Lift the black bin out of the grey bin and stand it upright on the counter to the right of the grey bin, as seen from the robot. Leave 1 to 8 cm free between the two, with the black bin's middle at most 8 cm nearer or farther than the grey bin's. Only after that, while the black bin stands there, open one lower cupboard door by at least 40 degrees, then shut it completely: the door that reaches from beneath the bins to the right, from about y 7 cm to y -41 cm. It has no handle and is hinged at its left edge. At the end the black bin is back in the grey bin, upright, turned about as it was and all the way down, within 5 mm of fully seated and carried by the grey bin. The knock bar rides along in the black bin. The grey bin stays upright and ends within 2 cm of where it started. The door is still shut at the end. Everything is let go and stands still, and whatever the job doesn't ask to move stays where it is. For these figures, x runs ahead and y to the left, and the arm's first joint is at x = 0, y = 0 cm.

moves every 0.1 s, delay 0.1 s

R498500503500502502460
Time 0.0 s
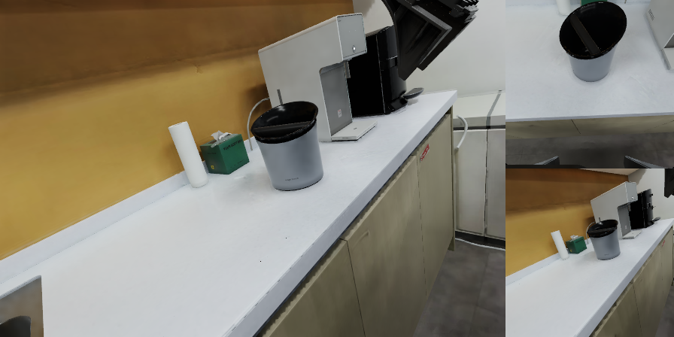C519 R560518357450567555575502566073

R495500505501504504460
R488501513502509509460
R483503520502513514481
R480506525502517517500
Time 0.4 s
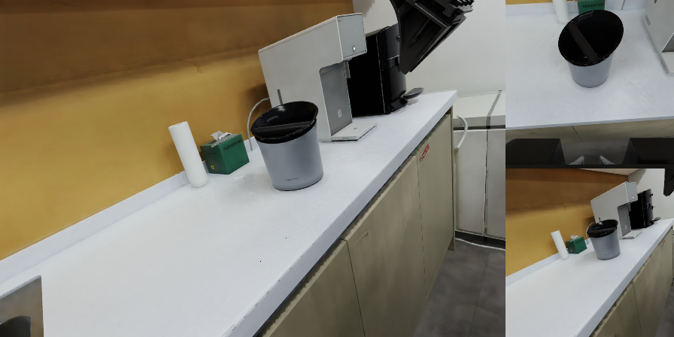C519 R558516360449563559578504563018

R478506528503519518500
R476503529504520520500
R475502530504520521500
R476503531504520521500
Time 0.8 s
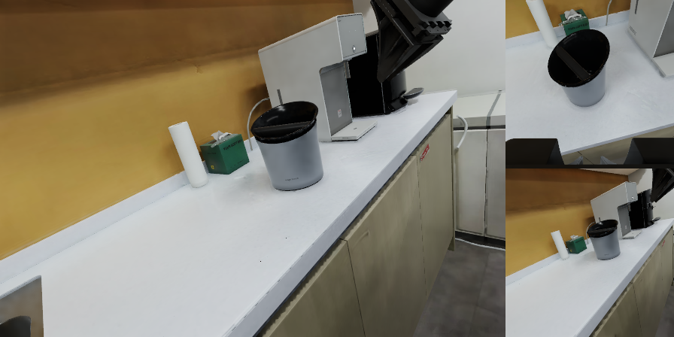C519 R552518367450553569585515550019

R477505533504520521500
R477508534503520521500
R477511533502520521500
R479511533502521521500
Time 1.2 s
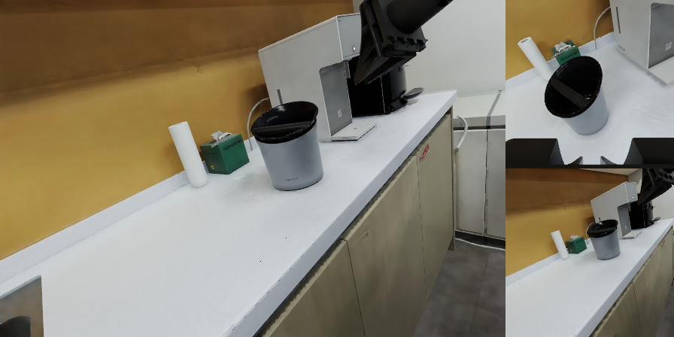C519 R546517376455539580588531535019

R480510532503521521500
R482511532503521521500
R484511532503521521500
R486512531503520520500
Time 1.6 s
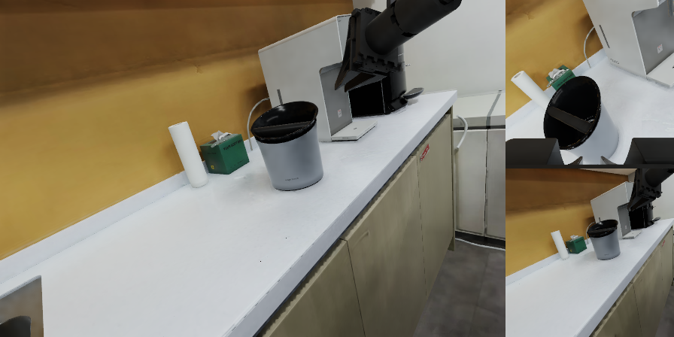C519 R540518385464527589586547521019

R489513529503519519500
R492513522502515515500
R495513519501513513500
R496513516501511511500
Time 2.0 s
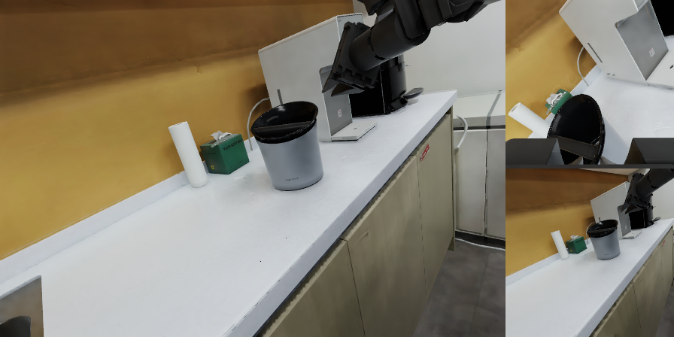C519 R537519393475518595579560509019

R497515514500510509500
R496517512499509507500
R496518510499508506500
R497516508499506505500
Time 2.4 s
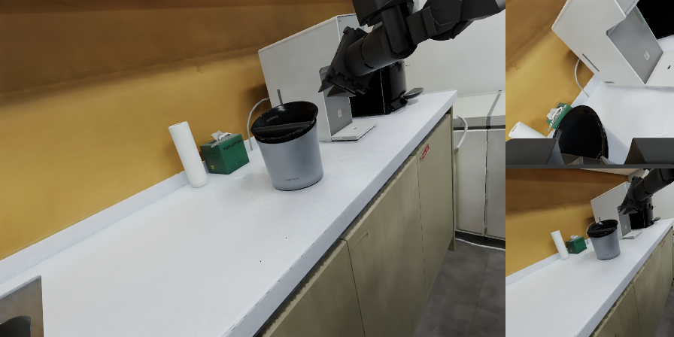C519 R536519397482514597574567504019

R497514508499505505500
R497514508499505505500
R497515508499505504500
R498516506499504502500
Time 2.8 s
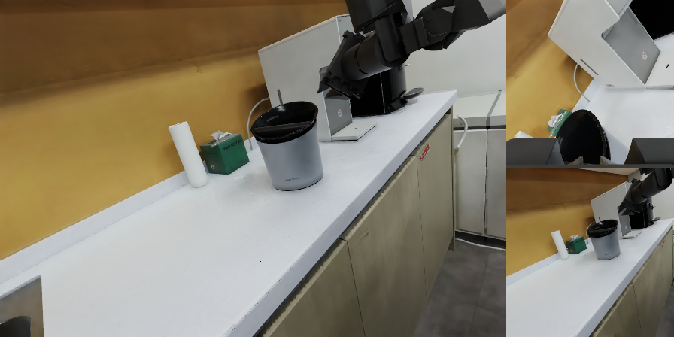C519 R535520399486512598570571502019

R498514504
R498512502
R498513501
R498514501
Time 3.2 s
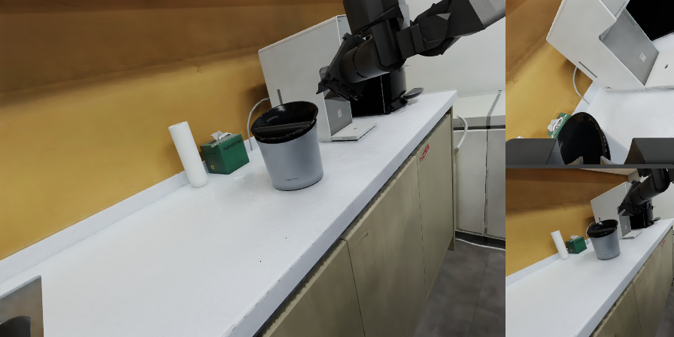C519 R535520400488511599569573501019

R498514501
R499513500497500498500
R500509499
R501506499
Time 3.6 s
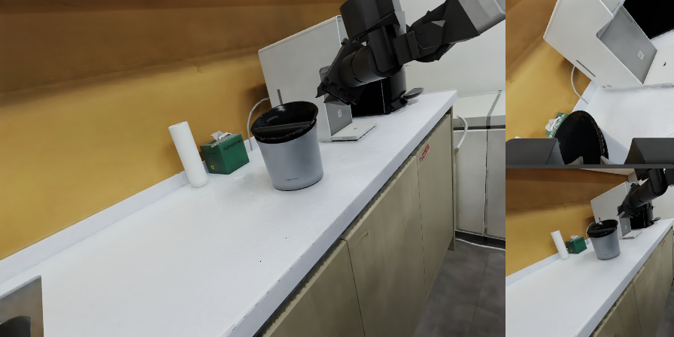C519 R535522400489511599568573499019

R501505499
R501505498
R501505499
R501504499
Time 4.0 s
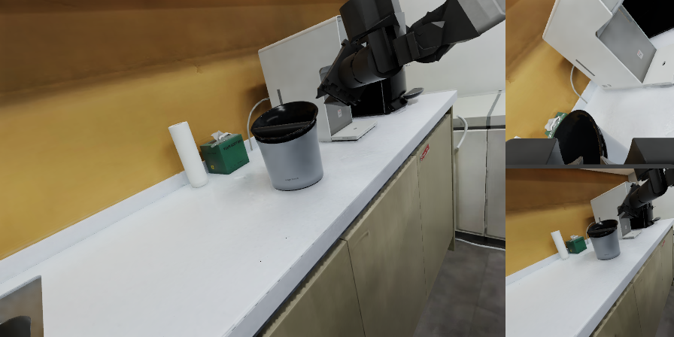C519 R535523400489512599569573499019

hold
hold
hold
hold
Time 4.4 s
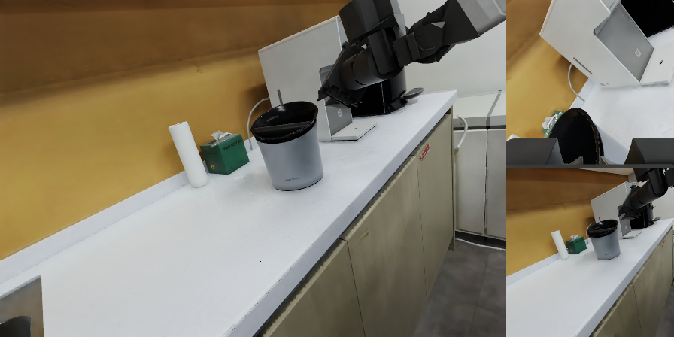C519 R535524400489513598570572498019

R500498500
R500498500
R500498500
R500498500
R500498500
hold
R503502508
R505505516
R504505515
R502506519
R498503518
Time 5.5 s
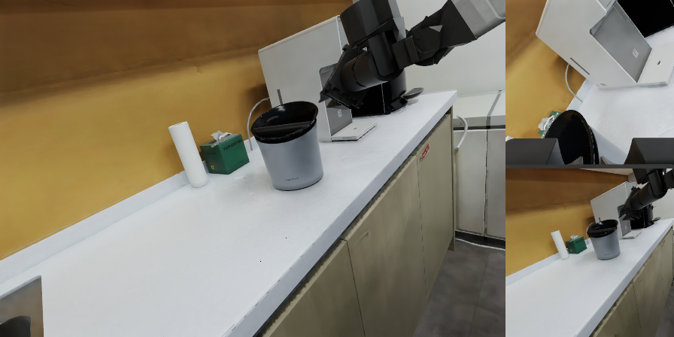C519 R537526402490515598570571497019

R494499518503498502500
R494493516503499503500
R493488514504499503500
R492485513505499504500
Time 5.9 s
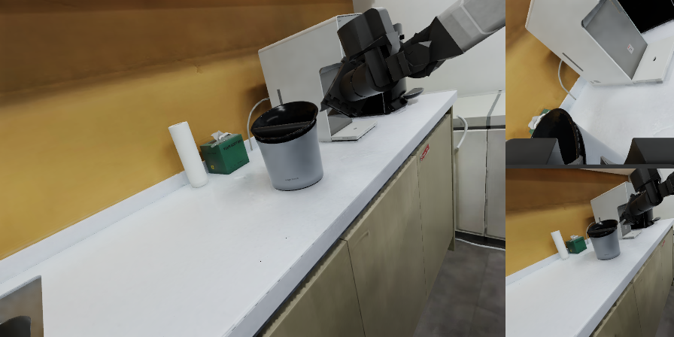C519 R537531406490518598571570495019

R491486513505499503500
R493489512504499503500
R493489511504500502500
R492489509503500502500
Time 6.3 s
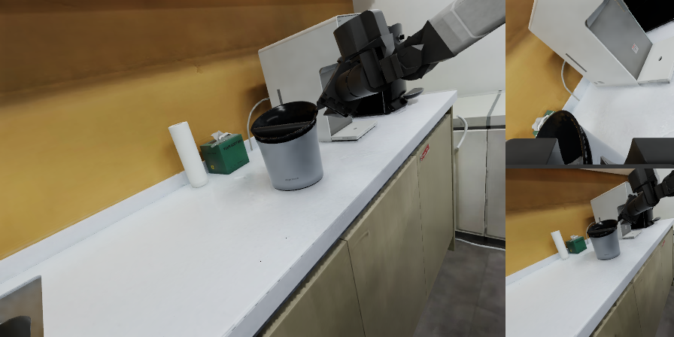C519 R535530407489516598570571496019

R493490509503500502500
R495490507503500501500
R497491505503500501500
R496490505503499501500
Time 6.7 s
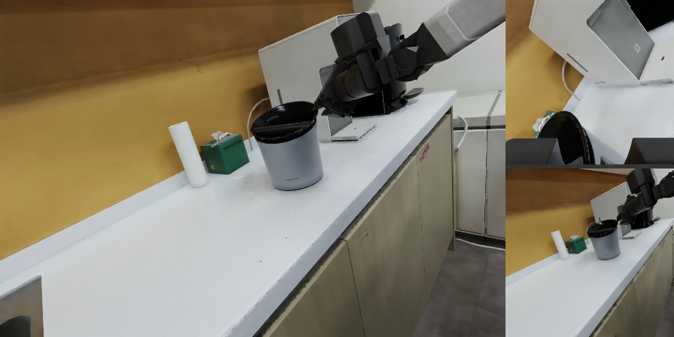C519 R534530409489516598570571497019

R496490505503499501500
R497490505503500501500
R497491504503500501500
R498493503
R499495502
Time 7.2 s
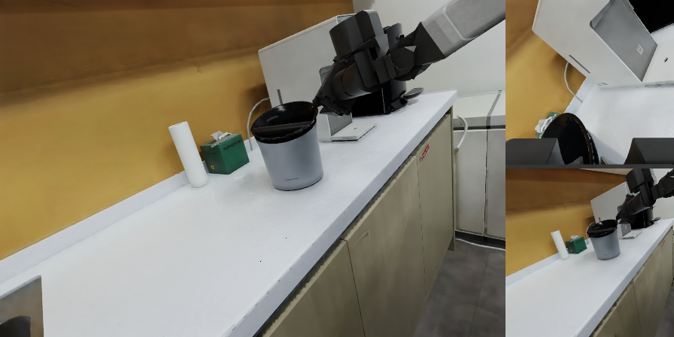C519 R533529409489514598570572498019

R499498501
hold
hold
hold
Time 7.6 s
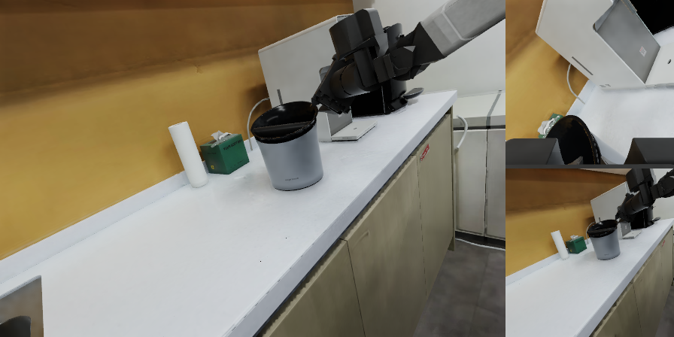C519 R533528410488513599569572499019

hold
R500502501500500500492
R500505502500500500492
R498506503
R496505502
R495504503
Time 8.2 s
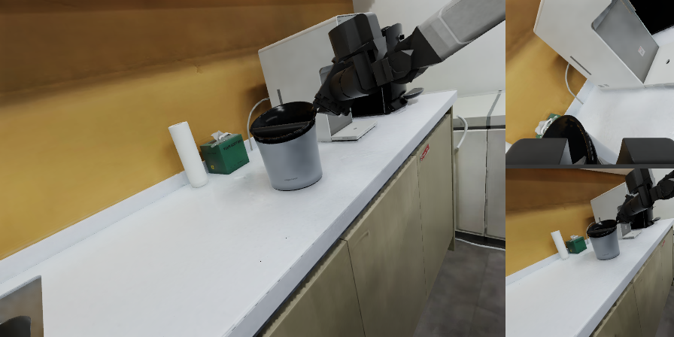C519 R533529410489513599570571498012

R494504503
R495504503
R495504502
R497505501
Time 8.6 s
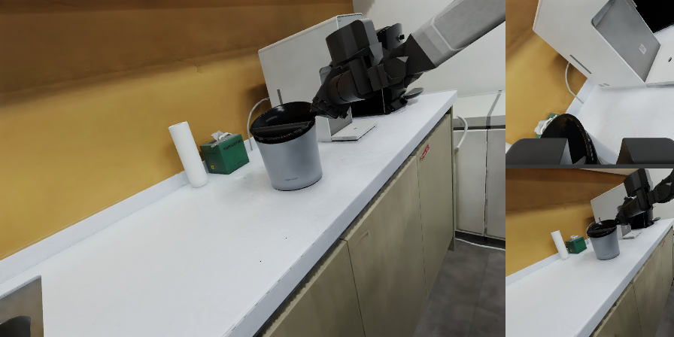C519 R532531412489512599570572499012

R498507501
R500506500
R500506500
R500506499
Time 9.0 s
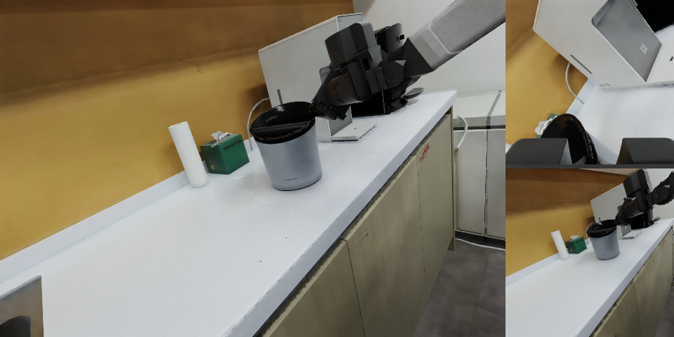C519 R531531412489512599569572499012

R501506499
R501506499
R501506499
R500506499
R501506499
R501506499
R501506499
R501506499
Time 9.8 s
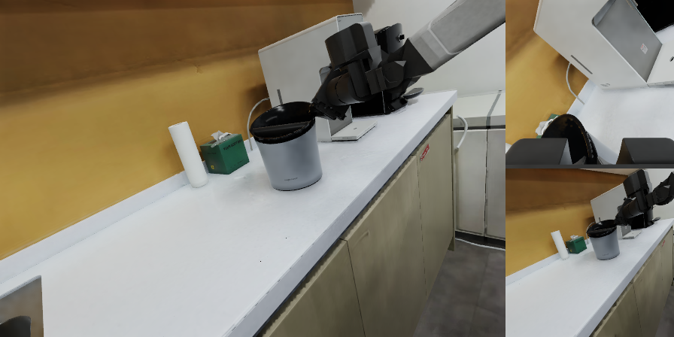C519 R531531412489511599569572499012

R501506499
R501506499
R501506499
R501506499
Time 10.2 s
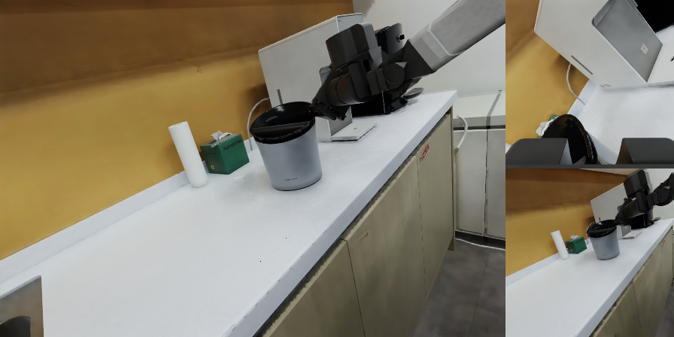C519 R531531412489511599569573500012

R501506499498500499488
R501505499498500499488
R501506499498500499492
R500506499498500499492
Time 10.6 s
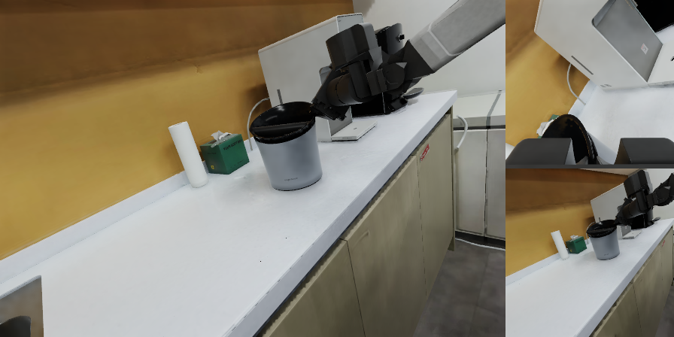C519 R531531412489511599568573500009

R500506499498500499492
R501502499
R501499498
R500496497
R500493497
R501489497
R500486496
R500483495
R499479495
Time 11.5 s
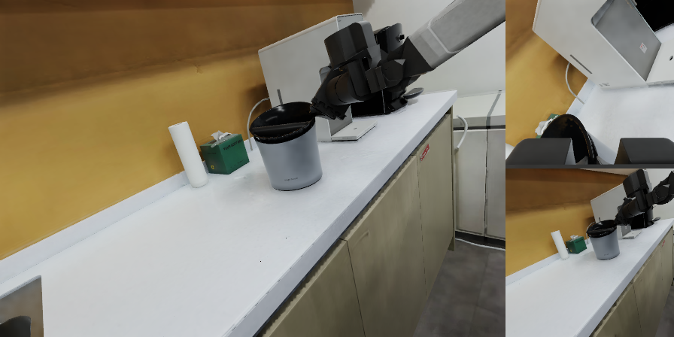C519 R531531412489513599569572498008

R499479495
R500479495
R499479495
R500479495
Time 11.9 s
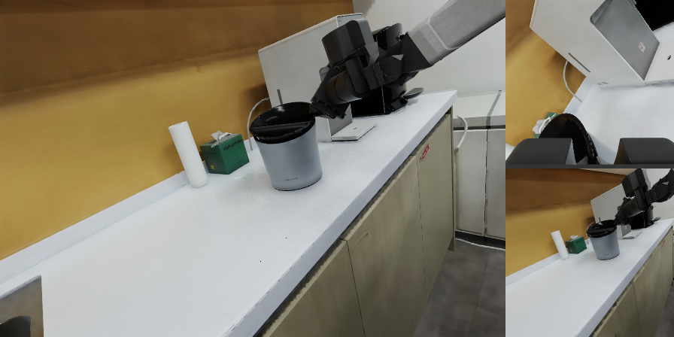C519 R531531412489515598570571497008

R500479495
R500479495
R499479496
R499480498503500502492
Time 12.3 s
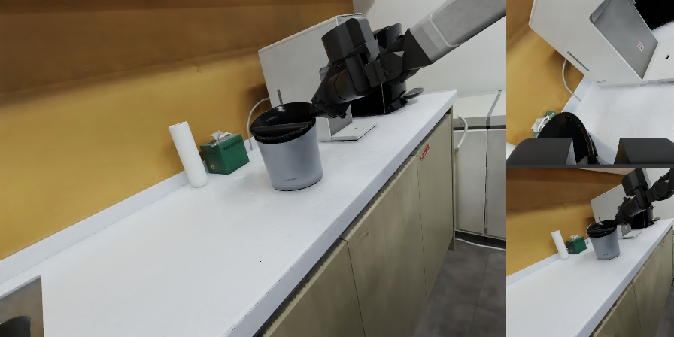C519 R531531411489516598571570496008

R499480500504500503492
R498480501504499504493
R498480502505499504493
R498481502505500504493
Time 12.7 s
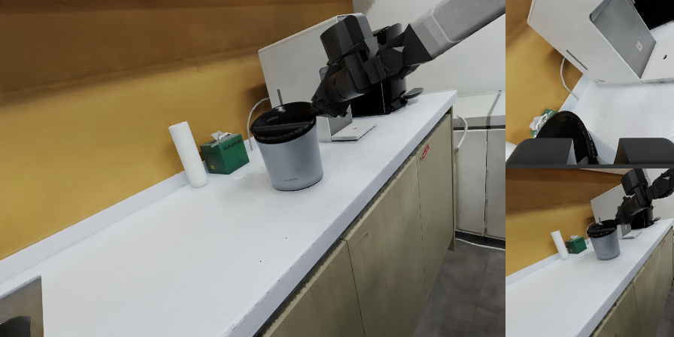C519 R531531410489518598572569495008

R498481502505500504493
R498482502505500505493
R498482502504500505493
R498483502504500505493
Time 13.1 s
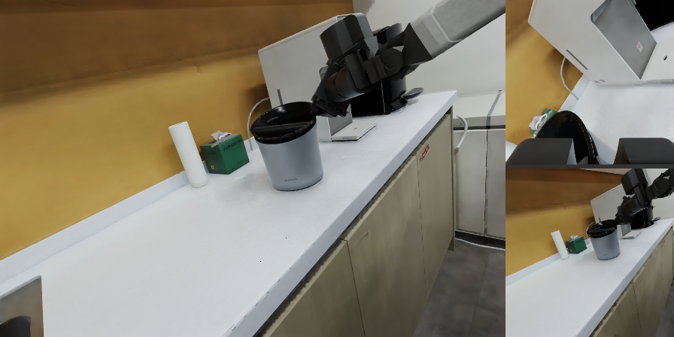C519 R531531410489518598573568496008

R498483502504500505493
R499484502504500505493
R499485502504500505493
R499486502504500505493
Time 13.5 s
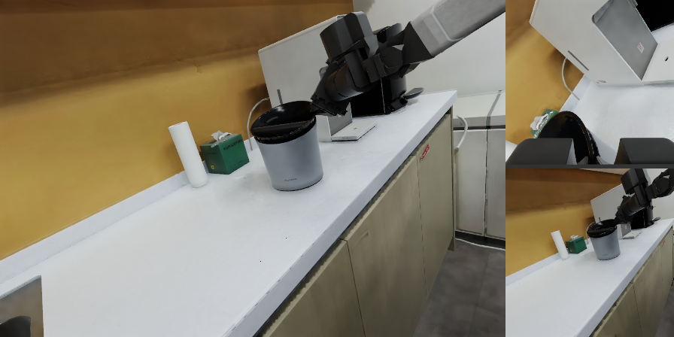C519 R531530411489517598573569496008

R499489501503500504493
R499492501502500503493
R500497501
hold
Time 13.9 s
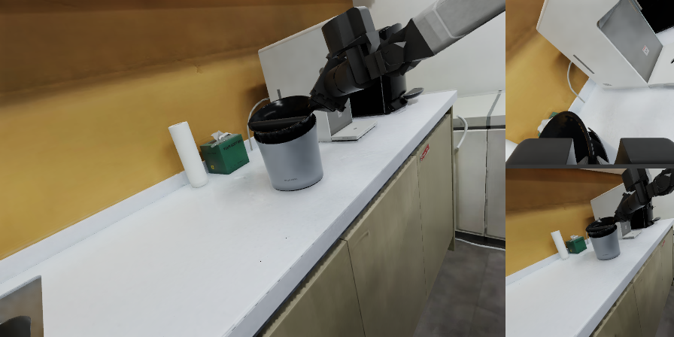C519 R531527411488514598571571498008

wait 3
R501499501
R501496500
R500492500
R500488500
